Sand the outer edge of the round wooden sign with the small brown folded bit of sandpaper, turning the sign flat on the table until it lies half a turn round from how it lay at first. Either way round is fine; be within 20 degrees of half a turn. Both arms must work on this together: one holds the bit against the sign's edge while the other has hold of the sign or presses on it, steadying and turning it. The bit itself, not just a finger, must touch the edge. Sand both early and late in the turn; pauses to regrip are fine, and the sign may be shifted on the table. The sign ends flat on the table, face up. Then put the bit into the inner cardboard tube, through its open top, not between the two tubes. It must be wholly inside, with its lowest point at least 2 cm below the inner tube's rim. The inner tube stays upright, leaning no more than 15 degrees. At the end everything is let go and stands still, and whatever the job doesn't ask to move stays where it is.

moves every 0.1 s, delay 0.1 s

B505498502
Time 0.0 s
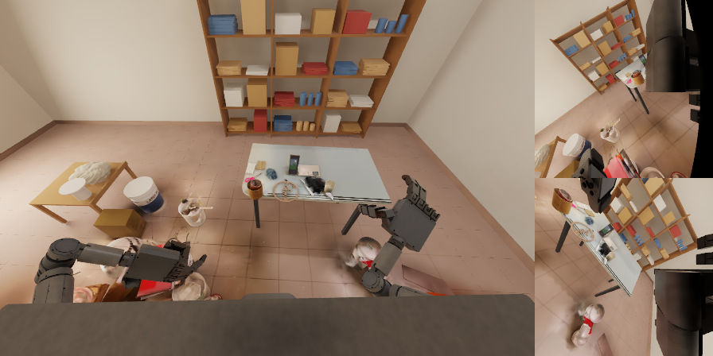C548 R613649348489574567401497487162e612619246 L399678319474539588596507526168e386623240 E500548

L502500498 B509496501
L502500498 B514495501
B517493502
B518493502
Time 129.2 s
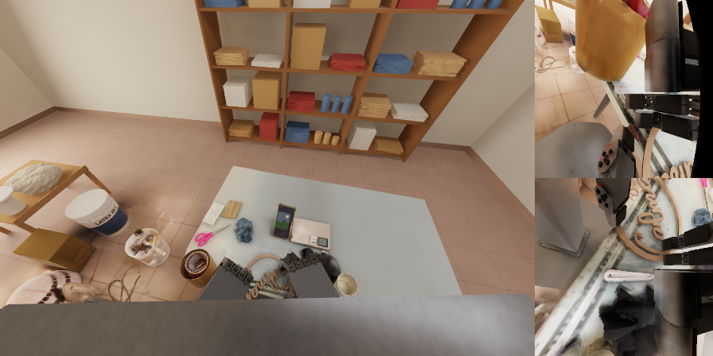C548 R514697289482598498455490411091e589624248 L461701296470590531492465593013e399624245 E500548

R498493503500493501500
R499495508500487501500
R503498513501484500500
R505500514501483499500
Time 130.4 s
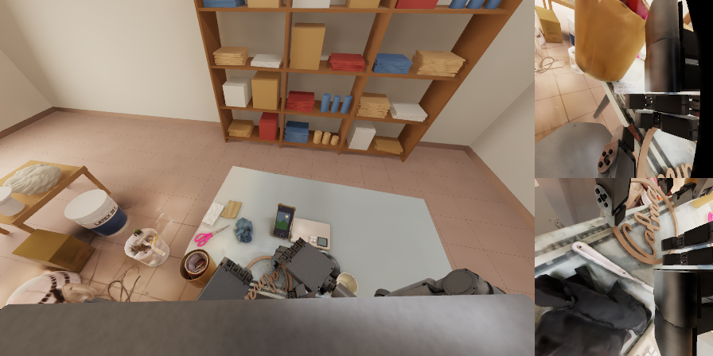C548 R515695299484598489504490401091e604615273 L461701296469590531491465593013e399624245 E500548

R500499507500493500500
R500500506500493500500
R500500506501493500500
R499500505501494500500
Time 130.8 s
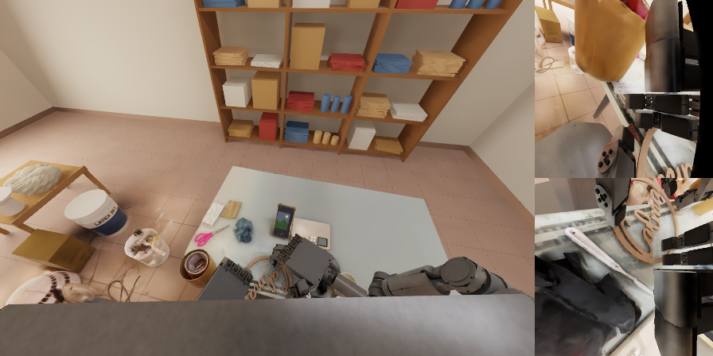C548 R515695301486598487515490402091e604612278 L461701296469590531491465593013e399624245 E500548

R499500505500495499500
R499500504500495500500
R499500503501497500500
R499500503500497500500
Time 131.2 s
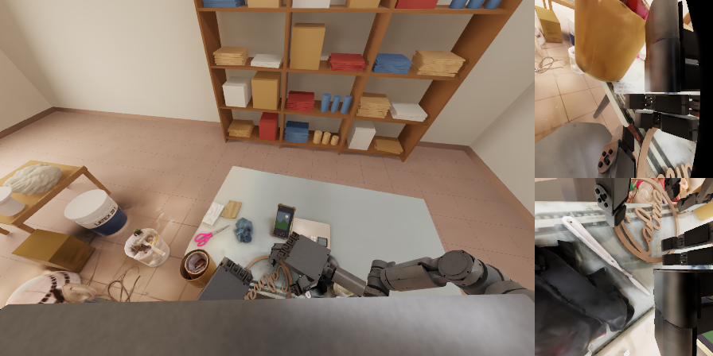C548 R515695303487598487521490403091e603610281 L461701296469590531491465593013e399624245 E500548

R499499503500496500500
R499500503500497500500
R499500502500497500500
R499500502501497500500
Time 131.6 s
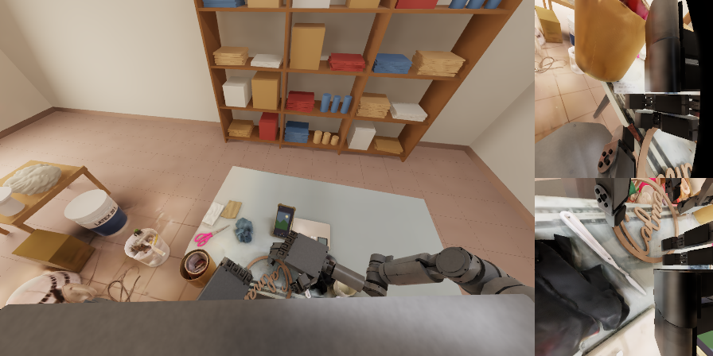C548 R514695304488598486526490404091e601609282 L461701296469590531491465593013e399624245 E500548

R498500503500497500500
R499500503500497500500 Le498501495
R499500503500497500500 Le498501495
R499500502500496500500 L499502500
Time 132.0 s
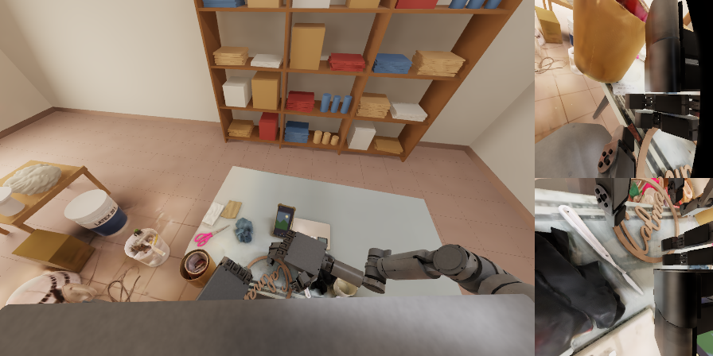C548 R514695305488598485530489405091e600608283 L460701297469590532491464593013e399624244 E500548

R499500502500496500500
R499500503500497500500
R499500502
hold
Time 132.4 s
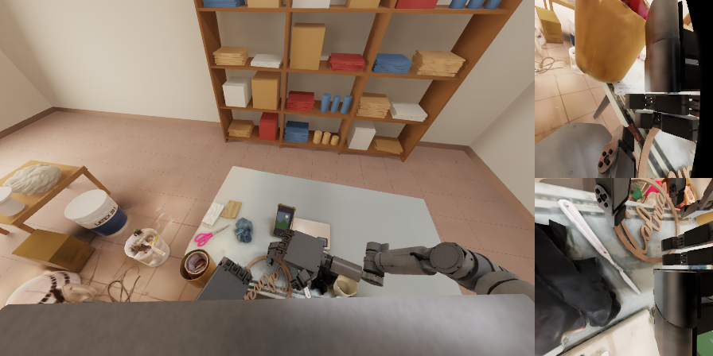C548 R514695306489598485534489407091e599607284 L460701296469590531491464593013e399624244 E500548

hold
hold
hold
R497503500500499500500
R496504499 L500500500
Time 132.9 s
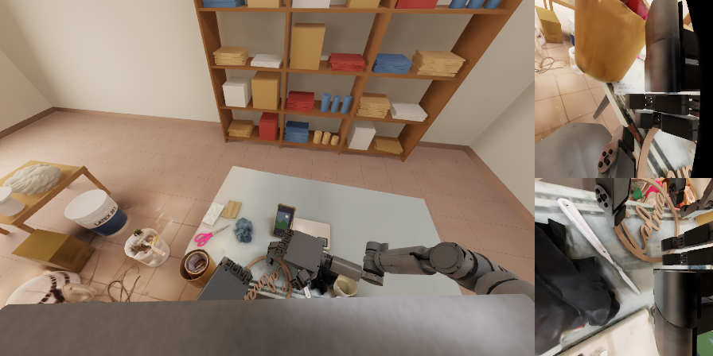C548 R513695306489598485535490407091e598607284 L460701296469590531491464593013e399624244 E500548

R496504499
R496504499500499500500 L501500499
R498504500
R499505500 L501500500500501501500
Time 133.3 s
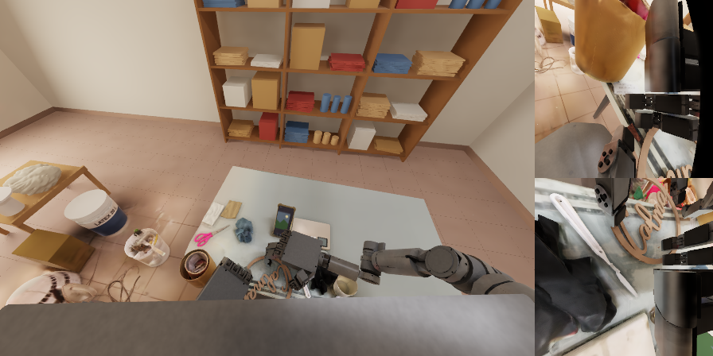C548 R512697306490598485536490407091e595608282 L460701296469590531491464593013e399624244 E500548

R500503499
R500502499 L501500499
R500504500 L501499499
R501503500 L502500499
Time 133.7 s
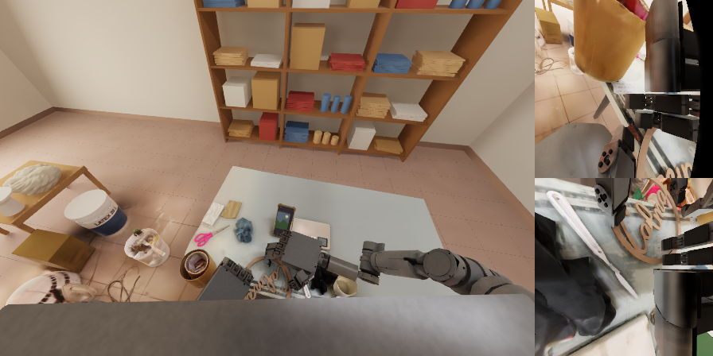C548 R512698306489598485536490407090e594609281 L461701296469590532492464593013e398624244 E500548

R503501500 L503501499
R503501500 L502501499
R503501500 L503500499
R503501500500501500500 L502500499
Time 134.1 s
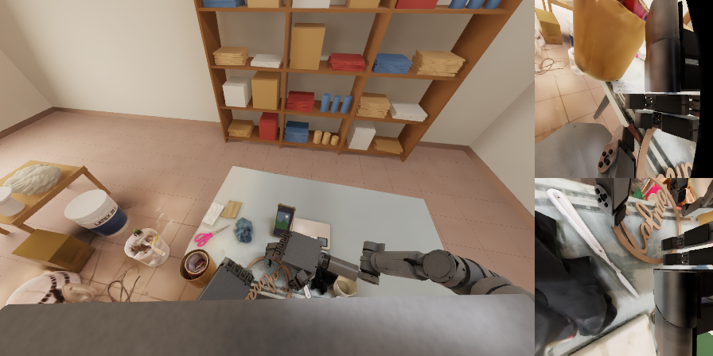C548 R512698306489598485536490407090e594610281 L461701296468589532492464593013e399624244 E500548

R502501501 L502500500
R502501500 L503501500
R503501500 L503501499
R503501500 L503500499
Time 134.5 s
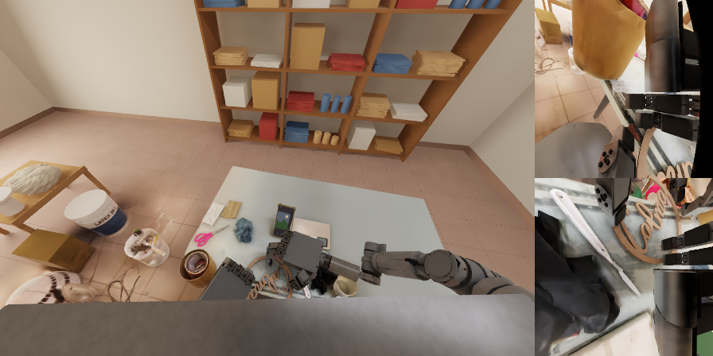C548 R513698306488598485535490407090e595610281 L462701296468589532492464593013e400624243 E500548

R502500500 L503500499
R502500501 L502500499
R503501501500501500500 L502500499
R503501500 L503501499
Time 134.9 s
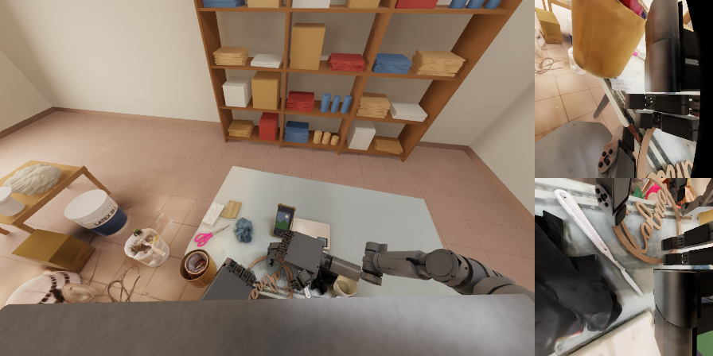C548 R514698306488598485535490407090e596610281 L463701295468589532492464593013e401624243 E500548

L502501500
hold
hold
hold
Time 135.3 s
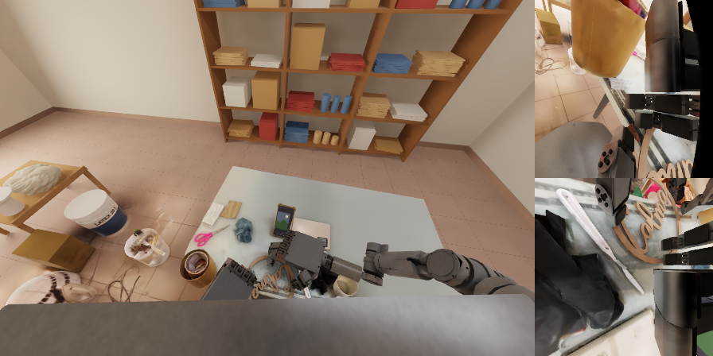C548 R515698306488598485535490407090e597610281 L463701295468589532492464593013e403623242 E500548

hold
L502500499
L504499498501500499500
R501501495500507500500 L504499499
R503501490500515500500 L502501499
R504502486499517501500 L502500499
